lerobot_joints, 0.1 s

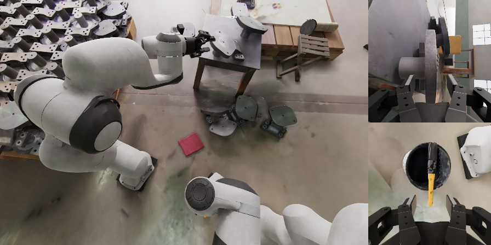R joints -52 27 144 -143 -8 104 75, -19 -40 278, -11 -29 -95, -32 -90 31, 47. L joints -1 -5 -6 -127 -108 144 -9, 639 228 411, 71 -64 -30, 18 -25 95, 50. Camera 34 100 960, 31 14 -94, 40 -92 0
{"right_j1.pos": -51.9, "right_j2.pos": 27.2, "right_j3.pos": 143.9, "right_j4.pos": -143.0, "right_j5.pos": -7.8, "right_j6.pos": 103.7, "right_j7.pos": 75.1, "right_grip.pos": 55, "left_j1.pos": -1.2, "left_j2.pos": -4.7, "left_j3.pos": -5.8, "left_j4.pos": -127.5, "left_j5.pos": -107.7, "left_j6.pos": 144.4, "left_j7.pos": -8.7, "left_grip.pos": 59}

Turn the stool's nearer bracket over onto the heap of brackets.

{"right_j1.pos": -51.9, "right_j2.pos": 27.2, "right_j3.pos": 143.9, "right_j4.pos": -143.0, "right_j5.pos": -7.8, "right_j6.pos": 103.7, "right_j7.pos": 75.1, "right_grip.pos": 55, "left_j1.pos": -2.1, "left_j2.pos": 1.2, "left_j3.pos": -7.2, "left_j4.pos": -121.8, "left_j5.pos": -109.8, "left_j6.pos": 147.4, "left_j7.pos": -6.3, "left_grip.pos": 59}
